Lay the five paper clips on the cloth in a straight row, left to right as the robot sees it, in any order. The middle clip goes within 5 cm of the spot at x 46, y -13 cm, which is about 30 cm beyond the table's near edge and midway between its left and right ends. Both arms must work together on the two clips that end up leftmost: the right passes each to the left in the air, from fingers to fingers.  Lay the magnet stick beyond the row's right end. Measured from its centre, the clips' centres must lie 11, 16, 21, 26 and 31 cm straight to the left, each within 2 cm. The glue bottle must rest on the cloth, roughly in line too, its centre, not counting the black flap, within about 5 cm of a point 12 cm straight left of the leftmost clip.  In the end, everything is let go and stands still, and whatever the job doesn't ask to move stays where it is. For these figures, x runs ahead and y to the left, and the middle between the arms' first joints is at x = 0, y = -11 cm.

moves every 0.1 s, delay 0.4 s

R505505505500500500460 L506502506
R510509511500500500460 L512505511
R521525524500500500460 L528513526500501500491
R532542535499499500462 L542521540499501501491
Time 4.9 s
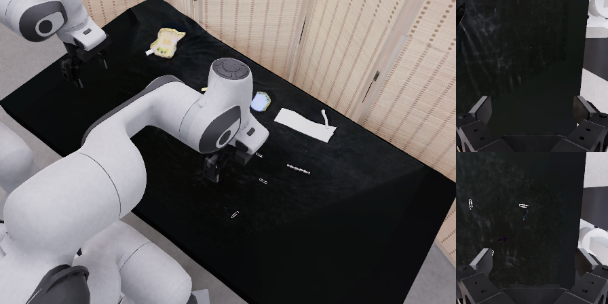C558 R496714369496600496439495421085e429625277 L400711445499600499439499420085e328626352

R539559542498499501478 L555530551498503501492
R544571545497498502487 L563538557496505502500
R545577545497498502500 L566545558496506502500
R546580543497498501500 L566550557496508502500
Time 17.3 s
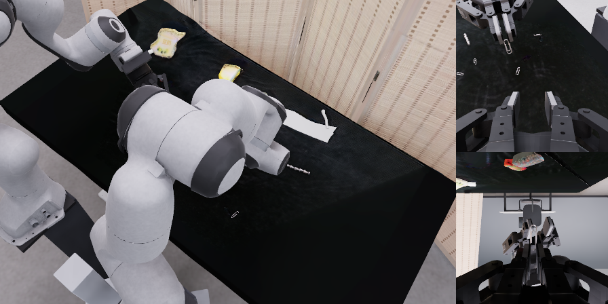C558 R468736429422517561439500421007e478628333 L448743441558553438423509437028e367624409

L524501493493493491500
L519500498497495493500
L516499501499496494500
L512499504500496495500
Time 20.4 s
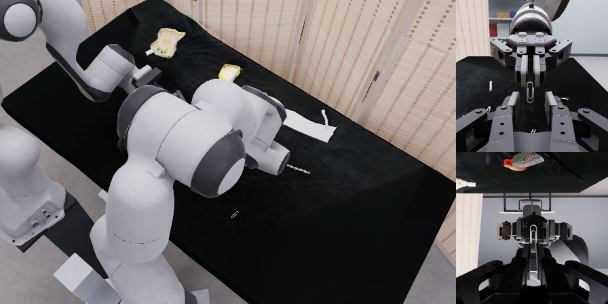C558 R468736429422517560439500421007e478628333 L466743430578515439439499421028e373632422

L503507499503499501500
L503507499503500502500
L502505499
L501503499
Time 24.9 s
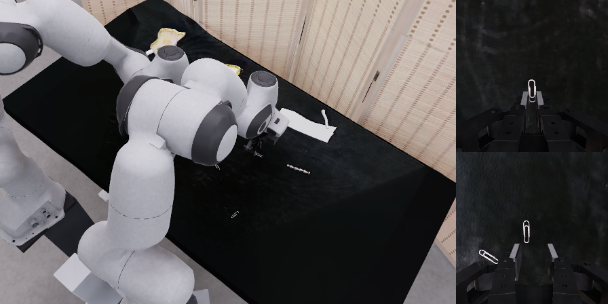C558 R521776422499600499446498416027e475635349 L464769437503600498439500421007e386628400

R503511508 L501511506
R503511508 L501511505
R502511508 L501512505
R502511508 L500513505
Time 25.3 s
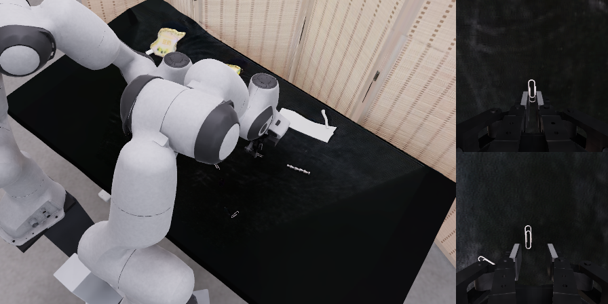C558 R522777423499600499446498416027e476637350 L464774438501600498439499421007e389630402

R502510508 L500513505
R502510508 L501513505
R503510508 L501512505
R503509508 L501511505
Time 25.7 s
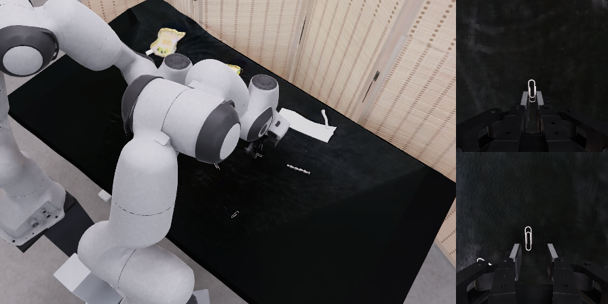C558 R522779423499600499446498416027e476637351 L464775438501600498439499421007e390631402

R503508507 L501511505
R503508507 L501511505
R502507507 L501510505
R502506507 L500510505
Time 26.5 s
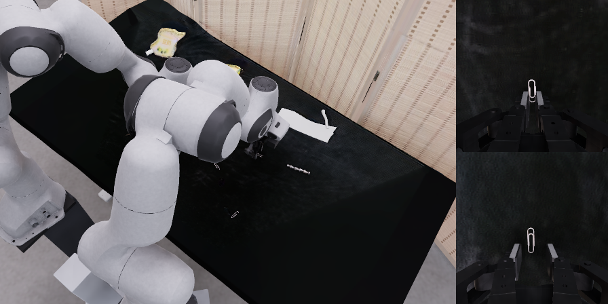C558 R522781424500600499446499416027e477639352 L464778438501600498438499421007e392632403

R500503502 L501507505
R500503502 L501506505
R500503502 L501506504
R500503502 L501506504
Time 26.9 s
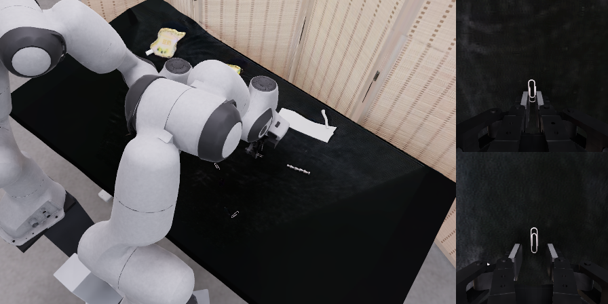C558 R522781424500600499446499416027e477639353 L464779439501600498438499421007e393633404

R500503502 L500504502
R500503502 L500503502
R500503502
R500503502
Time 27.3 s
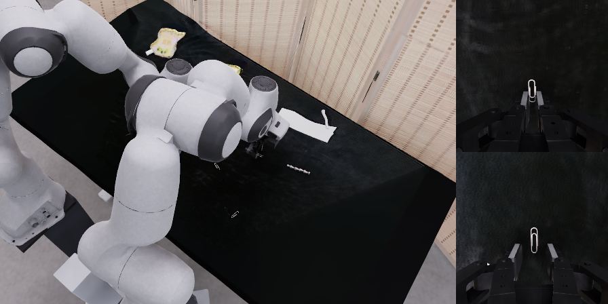C558 R522781424500600499446499416027e477639353 L464780439500600499438500421007e393633404

R500503502500500500473 L500500501500500500521
R500503502500500500473 L500500501500500500521
R500503501500500500475 L500498501500500500521
R499503499500500500490 L500496500500500500510
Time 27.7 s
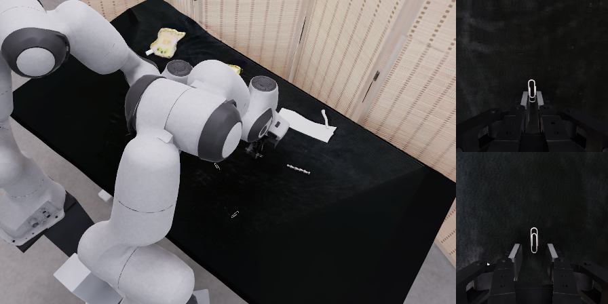C558 R522781424500600499446499416027e477639353 L464781440500600500439500421007e394634404

R498503498500500501493 L499493500
R498503498500500501493 L498491500
R498498498500500501493 L496483500499500499500
R498492498 L495476500497500497500
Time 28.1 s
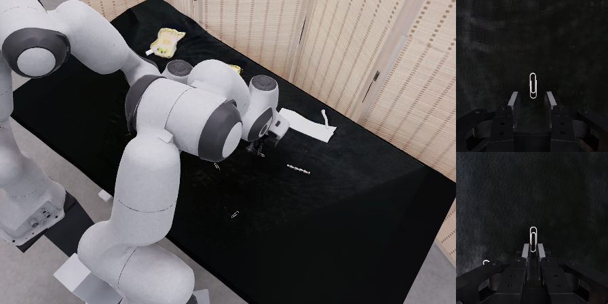C558 R523781425500600500446500416007e477639353 L464781440500600500439500421027e394634404

R493478497501500503493 L493469500492500491500
R489464497503500504493 L491463498487500485500
R479450496508500512493 L487460496483501478500
R469439494512501520493 L483459496481501474500
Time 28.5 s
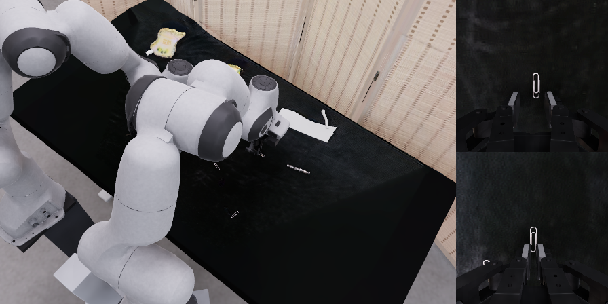C558 R523781425500600500446500416007e477639352 L465780441501600501439501421027e393634405

R461435490517500527493 L482460495480501472500
R458436485520500531493 L482461494480502471500
R454441482522500532493 L485461491479502471500
R451446483523500532493 L488461490479502470500
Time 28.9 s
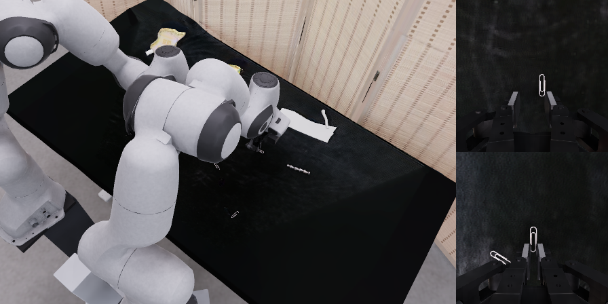C558 R521776427496600503445501417007e477637350 L466773442516598487440499420027e387631407

R447450485523500532493 L490460489479502469500
R445453488524500532493 L492460488480501468500
R443455490525501532493 L494459488480501467500
R443456492525501531493 L495460489480500467500
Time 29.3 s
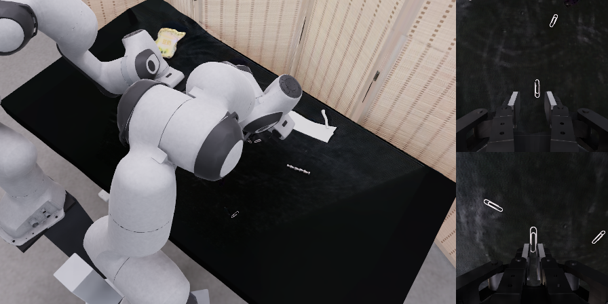C558 R511761428467592523442500418007e477631339 L463764443543584466440498420027e376628411

R443458493525502531493 L496462488480500467500
R443459495526502531493 L498465488480499468500
R445462497524503528493 L504470486484498472500
R447467500523503525493 L510474485487498477500
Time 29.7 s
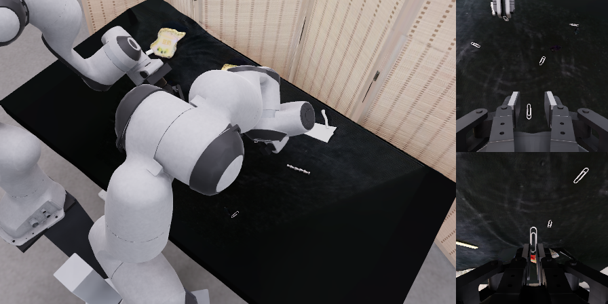C558 R495750427437564544441498419007e478628333 L459753441565555447439497421027e370628416

R455475504518503518493 L516480485493498484500
R461480506514502513493 L518484486497498488500
R473484507510502507493 L517485490499498491500
R481486507508502504493 L515486492500498493500
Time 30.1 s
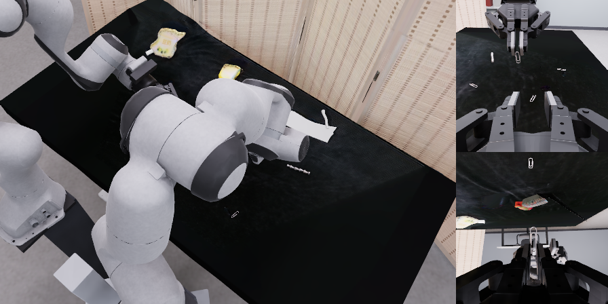C558 R479741426424533555440496420007e480628332 L457746438575527439438496422027e366630422

R489487504507502502493 L511487494501498493500
R493487502506503501493 L509488496501498494500
R495488501506503501493 L508489497501498494500
R495489500506503501493 L507489497501498494500
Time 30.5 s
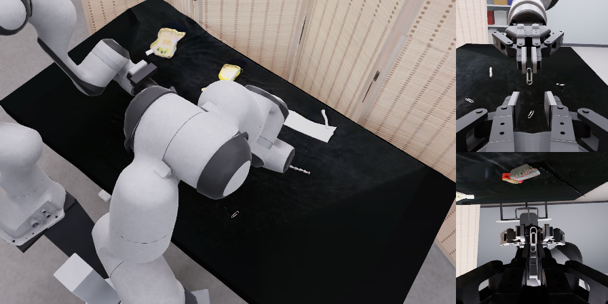C558 R470740428421522557441496420007e481629333 L460745435576521439438496422027e367632425

R495489500506502501493 L507489497501498494500
R495489499506502501493 L507489497501498494500
R496490498505502501493 L506491496501499495500
R498492497503501500493 L503494496
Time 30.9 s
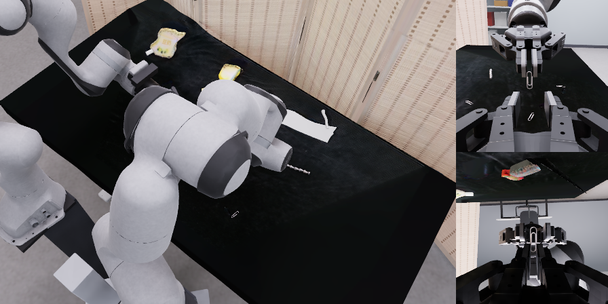C558 R469739429421521558440496420007e481629333 L460745434576521439438496422027e367632424

R500493497 L500496496
R501494498 L498498497
R501495498 L498499498
R500496499 L498499499
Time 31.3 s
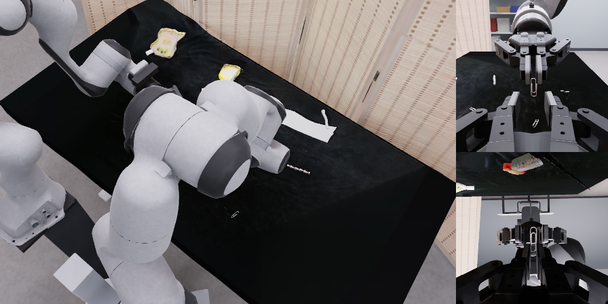C558 R468738430422518559439499420007e481629333 L462743434578518440439500421027e367632424

R499498499 L498498500
L499498501
L499498501
hold
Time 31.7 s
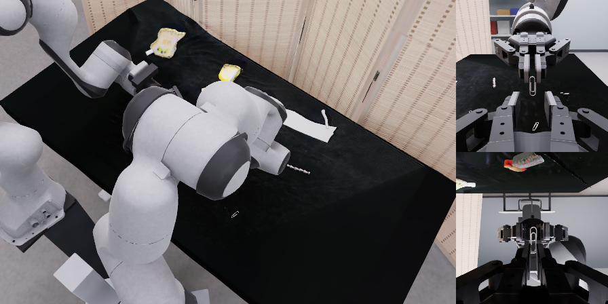C558 R468736429422517560439500421007e480628332 L463743433578517440439500421027e367632424

R500502501
R500502501
R500501501
R500501501
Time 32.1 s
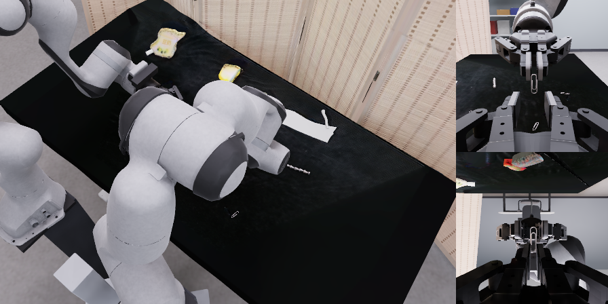C558 R468736429422518560439501421007e479628331 L462742434578517440439501421027e367632424

R500501501
R500501501
R500501501
R500501501
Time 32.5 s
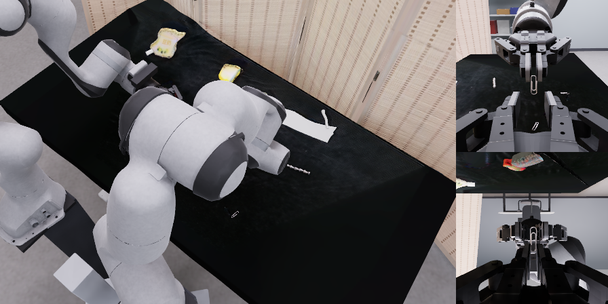C558 R468736429422518560439500421007e479628331 L462742433578517440439501421027e367631423

R500501501
R500501501 L504503496
R500501501 L507506492
R500501501 L511507489
R500501501 L515508487
R500501501 L516508488
R500501501 L515509490
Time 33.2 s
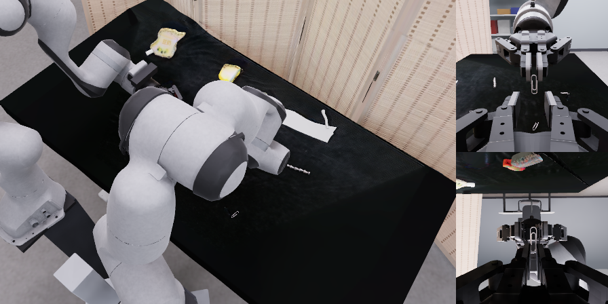C558 R468736429422518560439500421007e479628331 L462742433578517440439501421027e367631423

R500501501 L512509493
R500501501 L509509495
R501501501 L507509497
R501501501 L506508498
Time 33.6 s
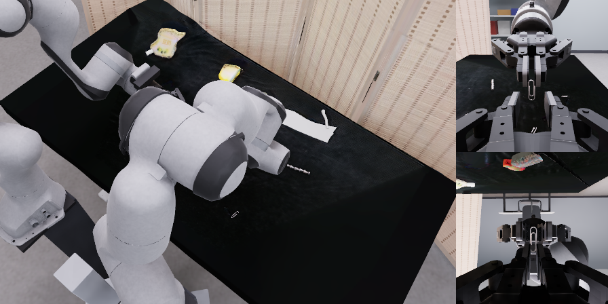C558 R468736429422518560439500421007e479628331 L465742430578517440439500421027e368631423

R501501501 L505508499
R501501501 L505508499
L505508499
L505508499
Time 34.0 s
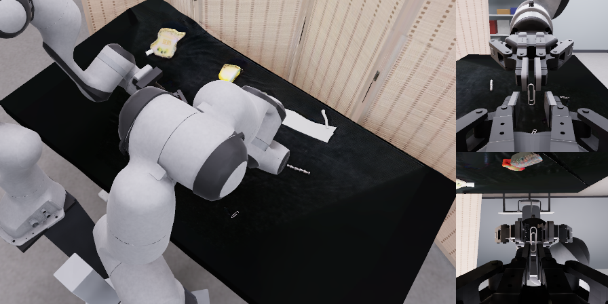C558 R468736429422518560439500421007e479628331 L466742429578517440439500421027e369631423

L505507499
L504505500
L504503501
L503501503
L503500503
L501499502
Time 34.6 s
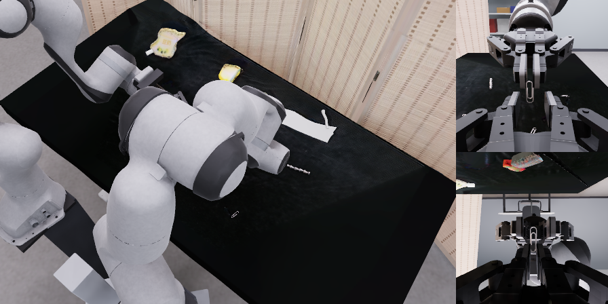C558 R468736429422518560439500421007e479628331 L467744428578518440439500421027e369632423

hold
hold
hold
hold
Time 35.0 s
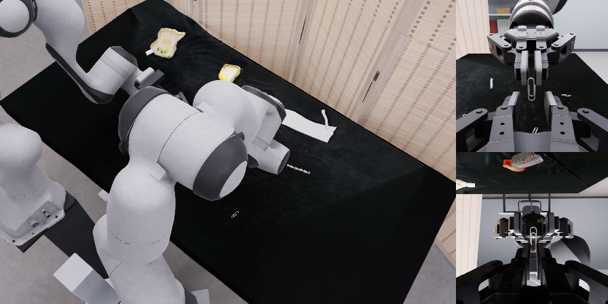C558 R468736429422518560439500421007e479628331 L468745429578517440439500421027e370633424

L499500499500500501473
L499500499500500501473
L499500499500500501474
L499499499500500501489
L499499499499500500494
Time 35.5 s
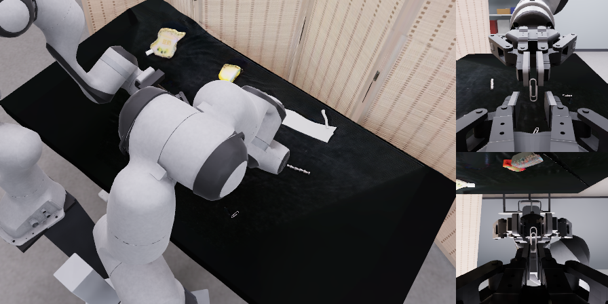C558 R468736429422518560439500421007e479628332 L468745429578517440439501421026e370633425

L499499499499500500494
R500500500500500500520 L499499499499500500494
R499500500500500500520
R504499496500500500520 L497499501
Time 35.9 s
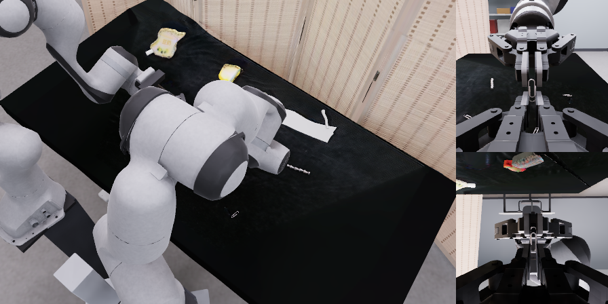C558 R468736429422518560439500421007e479628332 L468745429578517440439501421006e370633425

R509499492500500500510 L494498503
R520500478501497496500 L488498508500500501494
R528502465501493493500 L483498513501500502494
R533505453502485483500 L478500517505501508494
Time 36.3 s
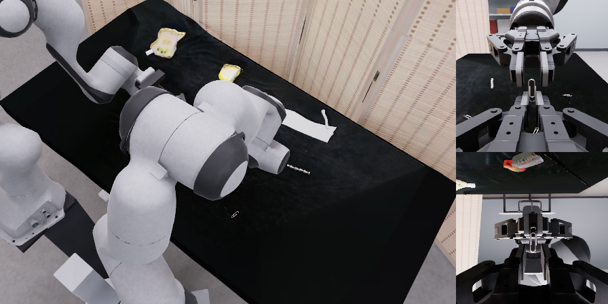C558 R468736429422518560439499421027e480628332 L468745429578517440439501421006e370633425

R536506446503479474500 L474501519509501514494
R534507443504473466500 L474504520516501522494
R532507443505469461500 L476506520521501528494
R529510443505468458500 L478509516524502532494
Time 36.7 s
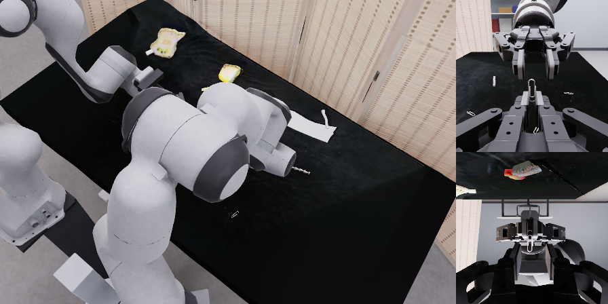C558 R475739422421524556443502418027e480628330 L466746431579519441440500420006e369632423

R527513443505467456500 L480512513525502533494
R525517442504467456500 L483516510525502533494
R522521440504466455500 L484520509525501533494
R518524439503466456500 L486524509525501533494
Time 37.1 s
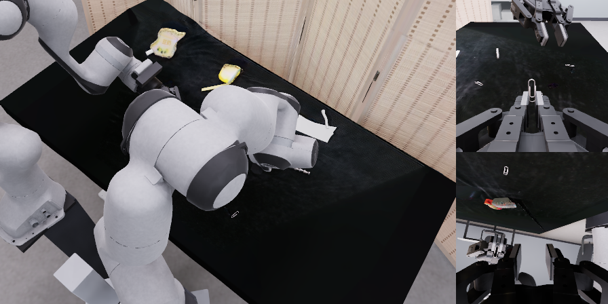C558 R484745408419546536468517407027e479626328 L461749439573542445440500420006e368629418

R517526438503466456500 L488526509525500532494
R515529439503466456500 L490526509525500532494
R515532440503465456500 L492527509524500531494
R512534445503469461500 L493528509522500528494
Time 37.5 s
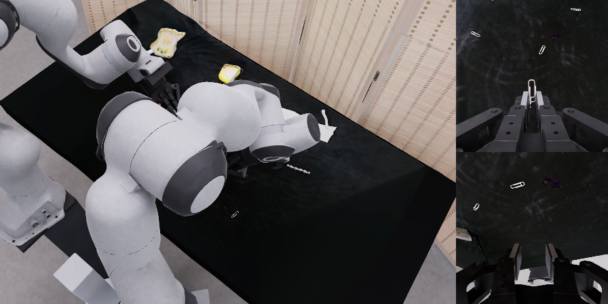C558 R495753393442580512515525404027e469622323 L457755443548579462439499421006e370624406

R510536449502472466500 L495532510520500526494
R506533460501480477500 L497534510515500519494
R503531469500488486500 L501534510510500512494
R502524480500494494500 L503530511505500506494
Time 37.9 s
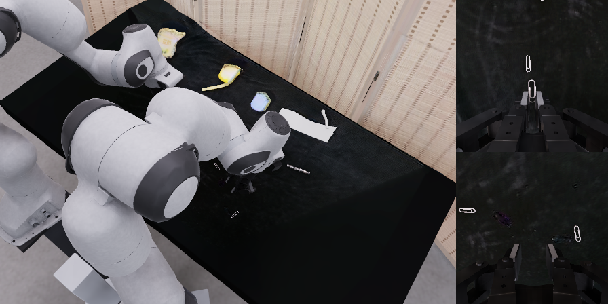C558 R501764381474597501548514414027e461620319 L455761445521596483439499421006e374624403

R503521489500498498500 L502526511503500503494
R502516493 L501520511
R501513495 L501514510
R501510496 L502511508
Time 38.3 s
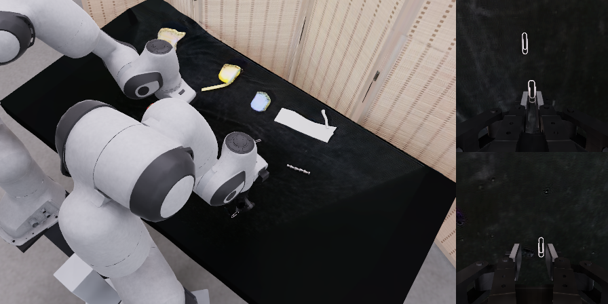C558 R503773371499600500567500425027e461619319 L454769445502600498439500421006e379626404

R503508497 L502510507
R504508496 L503510506
R504508496 L502511506
R503508496 L502512506
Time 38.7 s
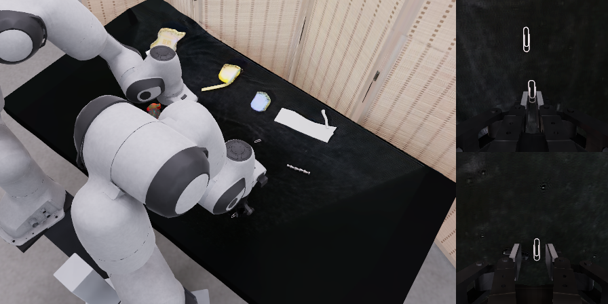C558 R503778369499600500567500426027e465621322 L453774446501600499439499421006e383629407

R502507497 L502512507
R502507497 L502512507
R502506498 L503511507
R502506498 L503510507
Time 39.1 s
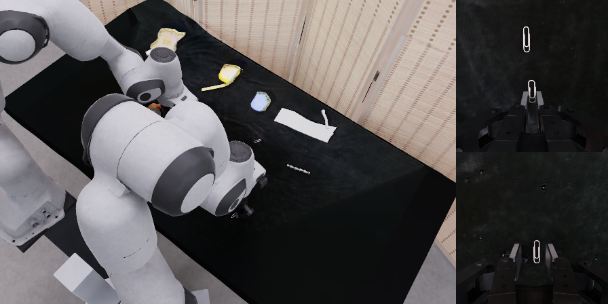C558 R503779369500600500567500426027e468621323 L453776446501600499439499421006e384629408

R501505498 L503510506
R500505498 L503509506
R500504498 L502509506
R500503498 L502509507
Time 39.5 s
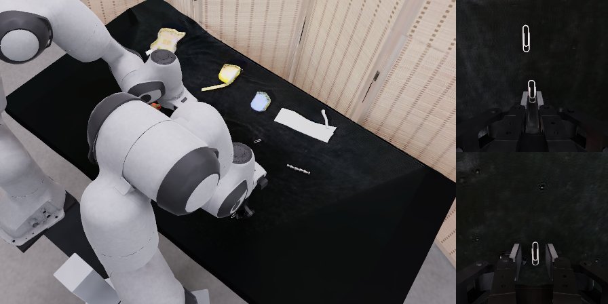C558 R503780369500600499567500426027e469622324 L453778446501600499439499421006e385630409

R500502499 L502509507
R500502499 L502508507
R500502499 L503507507
R500502499 L503506506
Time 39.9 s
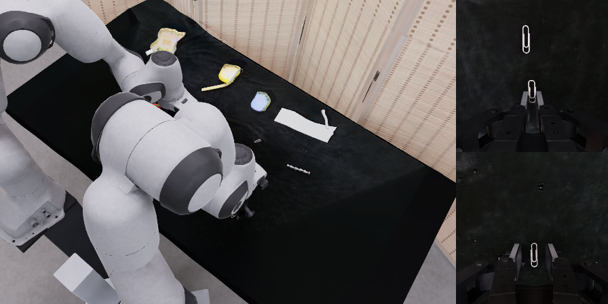C558 R503781369500600499567500426027e470622324 L453779446501600499439499421006e386631409

R500502499 L503505506
R500502499 L502505505
R500502499 L501504504
R500502499 L501502502
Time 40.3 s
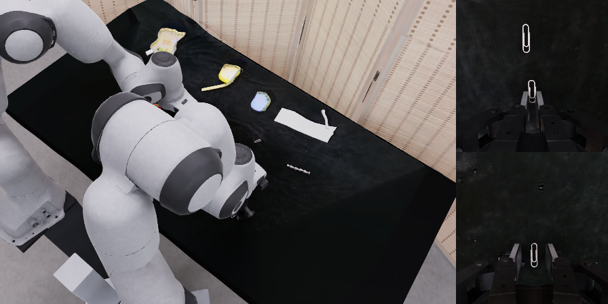C558 R503781369500600499567500426027e470622324 L453780446500600499439499421006e386631410

R500502499
R500502499
R500502499
R500502499
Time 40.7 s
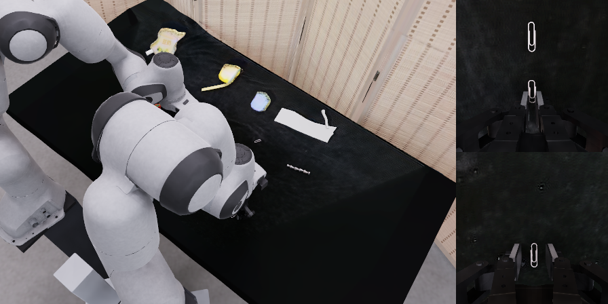C558 R503781369500600499568499426027e470622324 L454781448500600500439500421006e387632411

R500502499501500500473 L499500500500500500521
R500502499501500500473 L499500500500500500521
R500502498500500500474 L499498500500500500521
R503500493500502501489e501500498 L499497499500500500510
R503500493500502501493 L496489501
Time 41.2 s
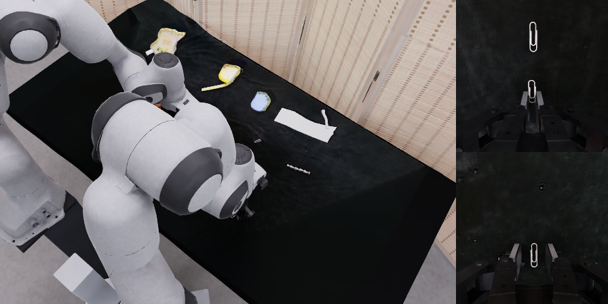C558 R503781369500600499568499427026e470622324 L454781448500600500439500421006e387633411

R503500493500502501493 L494481503
R502493496500502501493 L486461507500500500540
R500485499 L477442511499500501540
R491474517500507500493 L467425513499500501540
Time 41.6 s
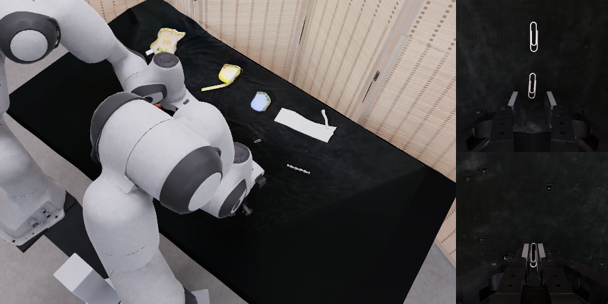C558 R502781370500600500569500427007e470622324 L454781448500600500439500421027e387632411

R482463535499512500493 L460415512499500500540
R474459552498526499493 L454413508499501499533
R468459563498539499493 L451416503498501499520
R463467568499549499493 L450423500498501500508
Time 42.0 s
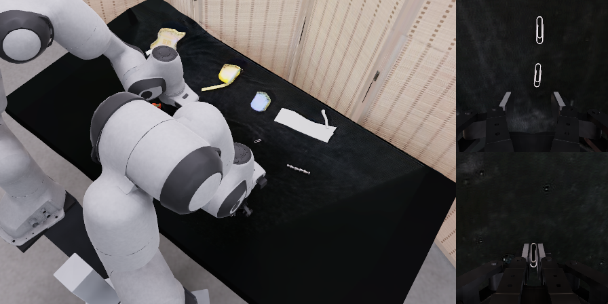C558 R502781371499600501567501425007e469622324 L453774451500600501439501421046e383629408

R462475570499553499493 L451429499
R463484568498553500493 L457441497
R473491550498541501493 L469462493497502498500
R472498554498542502493 L473470492497502498500
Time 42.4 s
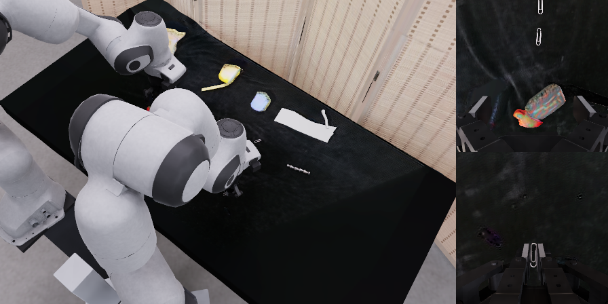C558 R496773387499600501544501410007e464621325 L444750458499600502440501420085e369621396

R480502538497530502493 L481484489497502498500
R478506544497534502493 L484487490496501499500
R477508550497541502493 L486488490496501499500
R478511550498540501493 L488491490496501499500
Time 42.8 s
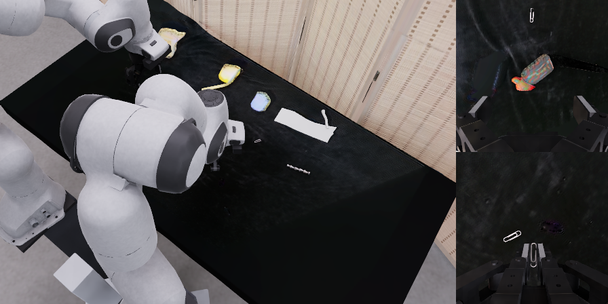C558 R487767405502600502498502400007e462622328 L434732462499600503440502420085e358618385

R478513548497534501493 L490492490497502498500
R485514533497520501493 L492493490497502498500
R492513521497511501493 L492495489497502498500
R498510510498504500493 L492495489497502498500
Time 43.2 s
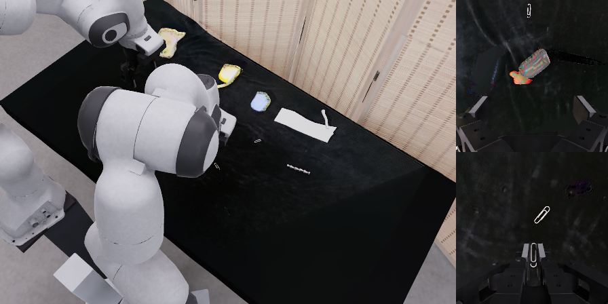C558 R481769419501600502459502409007e467626336 L431729462499600503440501420085e355617383

R501507504 L492496489497501498500
R501504502 L492496490
R500503502 L494497492
R498502503 L497499495
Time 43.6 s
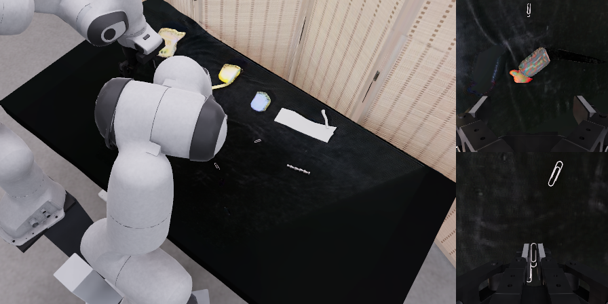C558 R476775430499600501439500421007e470632346 L431728462499600502440501420085e355617382

R498502503 L500500497
R498502504 L501501499
R498501504 L502502501
R498500505 L502502502
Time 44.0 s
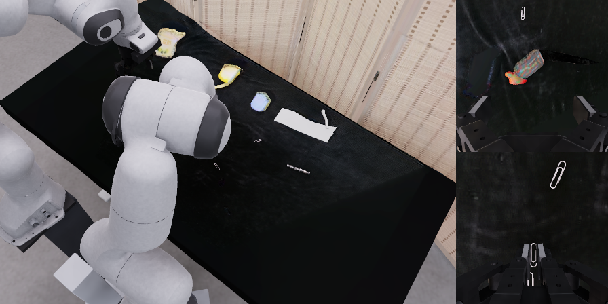C558 R476778429499600500439499421007e471634348 L429727460500600500439501421085e353617380

R498498505 L502501502
R498498505 L502501502
R498499505 L502501502
R498500505 L502501502
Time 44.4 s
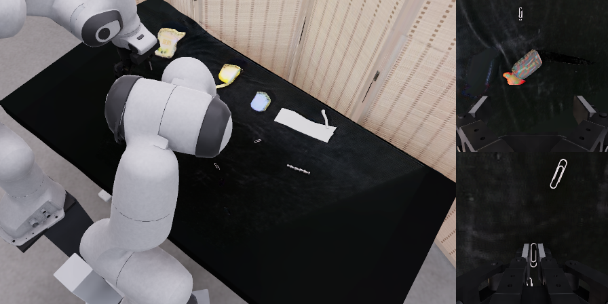C558 R476781429499600499439499421007e472635350 L428727459500600501439501421085e352617378

R498501505 L502501502
R498501505 L502501502
R498501505 L502501502
R498501505 L502501502
R498501505 L502501502
R498501505 L502501502
R498501505 L502500502
R498501505 L502500502
R498501505
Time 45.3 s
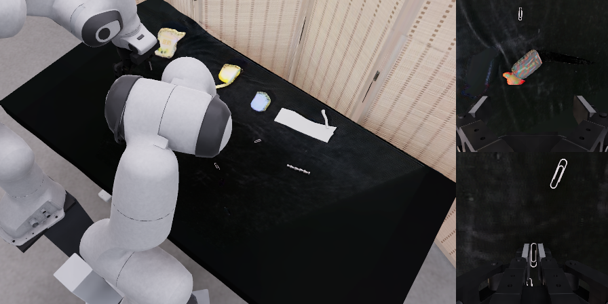C558 R476781429500600499438499421007e472635350 L428727459500600500439501421085e353617379

R498501505
R498501505
R498501505
R498501505
